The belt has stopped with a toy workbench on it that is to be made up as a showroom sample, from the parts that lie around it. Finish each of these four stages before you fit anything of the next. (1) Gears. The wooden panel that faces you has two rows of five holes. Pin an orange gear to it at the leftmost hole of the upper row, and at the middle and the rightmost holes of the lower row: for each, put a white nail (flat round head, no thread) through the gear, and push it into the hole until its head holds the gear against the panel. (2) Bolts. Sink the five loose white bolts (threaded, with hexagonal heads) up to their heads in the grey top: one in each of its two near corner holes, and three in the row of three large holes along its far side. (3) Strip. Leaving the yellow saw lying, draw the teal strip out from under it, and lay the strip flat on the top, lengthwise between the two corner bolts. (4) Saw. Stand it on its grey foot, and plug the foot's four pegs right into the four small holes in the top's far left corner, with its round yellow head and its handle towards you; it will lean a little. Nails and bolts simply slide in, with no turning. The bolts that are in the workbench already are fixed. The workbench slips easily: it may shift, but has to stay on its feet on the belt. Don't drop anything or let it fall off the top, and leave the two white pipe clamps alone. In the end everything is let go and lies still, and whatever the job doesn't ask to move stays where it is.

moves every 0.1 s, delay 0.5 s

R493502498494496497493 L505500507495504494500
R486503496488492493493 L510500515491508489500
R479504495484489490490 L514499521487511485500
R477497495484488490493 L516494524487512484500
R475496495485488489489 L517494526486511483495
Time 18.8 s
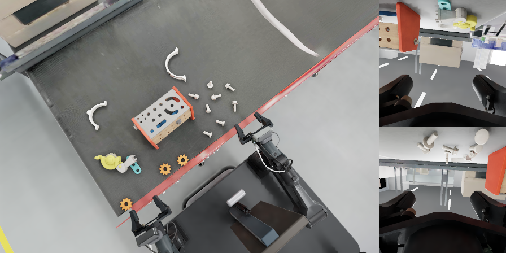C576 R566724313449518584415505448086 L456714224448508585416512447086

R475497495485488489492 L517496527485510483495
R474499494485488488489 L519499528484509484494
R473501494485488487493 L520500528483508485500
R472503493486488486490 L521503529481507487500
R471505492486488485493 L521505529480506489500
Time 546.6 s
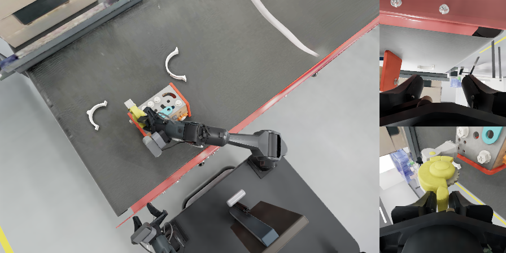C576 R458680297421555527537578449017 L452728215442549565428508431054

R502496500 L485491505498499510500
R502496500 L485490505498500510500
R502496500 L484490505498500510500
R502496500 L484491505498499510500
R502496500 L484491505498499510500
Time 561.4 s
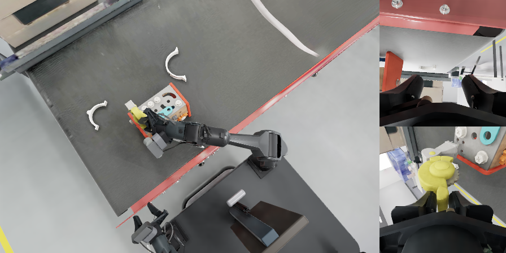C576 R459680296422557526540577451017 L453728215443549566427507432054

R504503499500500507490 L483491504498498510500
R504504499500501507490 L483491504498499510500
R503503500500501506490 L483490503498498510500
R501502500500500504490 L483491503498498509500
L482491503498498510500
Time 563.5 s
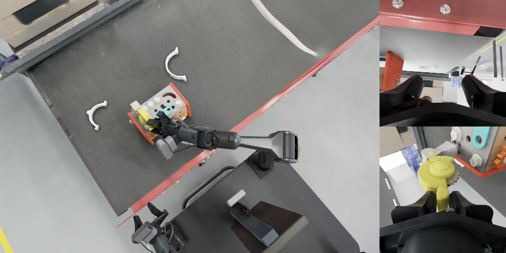C576 R465685295414544527526583450017 L453728215443549566427507432054

R503505500 L483491503498499510500
R504506500 L483491504498499510500
R504507500 L483491504498499510500
R501506500499501497490 L483491504498499510500
R499507501499501495490 L483490504498499510500
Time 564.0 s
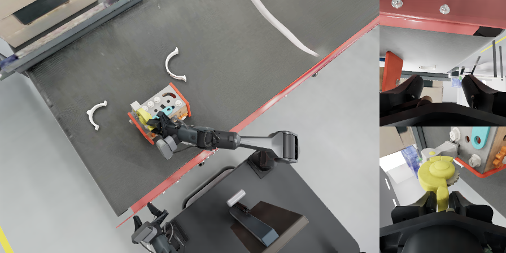C576 R465686295414544527526583450017 L453728215443549566427507432054

R497506502499501493490 L483490504498499510500
R494506503499501493490 L483491503498498510500
R493507502499501492490 L483491504498499510500
R493507502499500492490 L483491504498499510500
R493507501499500492490 L483490504498498510500
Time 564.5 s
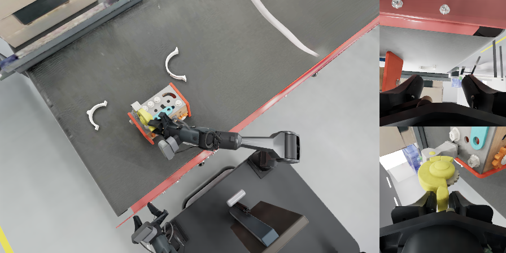C576 R466686295414543527526583451017 L453728215443549566427507432054

R494508501498500492490 L483491504498498510500
R494508501498501492490 L483491504498499510500
R494508501498501492490 L483491503498498510500
R494509501498500492490 L482491503498498510500
R494510500499500491490 L482491503498498510500
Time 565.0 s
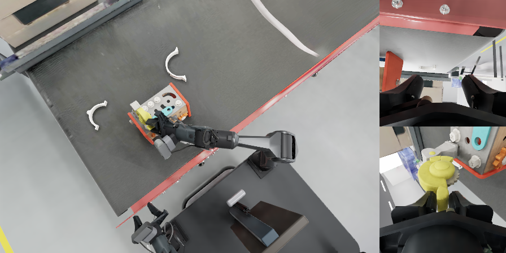C576 R464685296417548527530581450017 L453728215443549566427507432054

R496510499499500493490 L482491503498498509500
R499511500498500494490 L482491503498498509500
R500511500498500495490 L482491503498498509500
R500511499498500496490 L482491503498498509500
R500511500498501496490 L482491503498498510500
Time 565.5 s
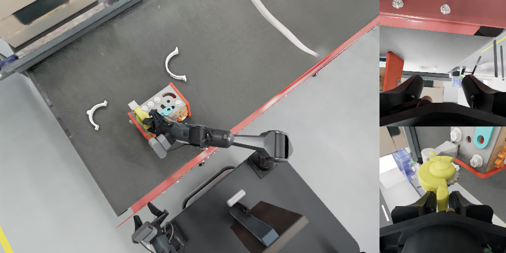C576 R461684296420553527535579450017 L453728215443549566427507432054

R501511500498501496490 L482491503498498510500
R501511500498501496490 L482491503498498510500
R501511500498501496490 L482491502498498510500
R501511500498501496490 L482491503498498510500
R501511500498501496490 L482491503498498509500
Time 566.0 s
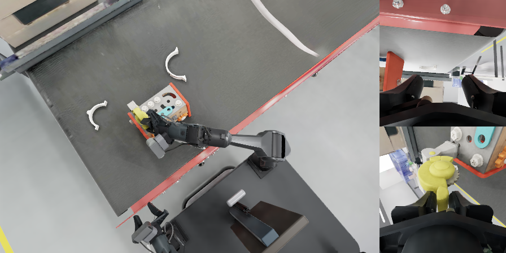C576 R460684296421555527537578450017 L453728215443549566427507432054

R501510500498501496490 L482491502498498510500
R501510500499500497490 L482491502498498510500
R501510500499500497490 L482491503498498510500
R501510500499500497490 L482491503498498510500
R501510500499500497490 L482491503498498510500
R501510500499500497490 L482491503498498510500
R501505500 L482491503498498509500
R501499500499500498490 L482491503498498509500
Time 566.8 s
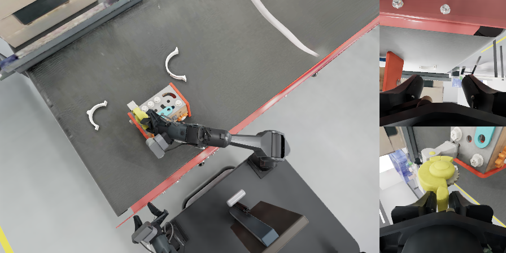C576 R460684296421555527537578450017 L453728215443549566427507432054

R501495500 L482491503498498509500
R501491501500501500490 L482491503498498510500
R501487501 L482491503498498510500
R501482501501500502490 L482491503498498510500
R501483501 L482491503498498510500
R502485501502499503490 L482491503498498510500
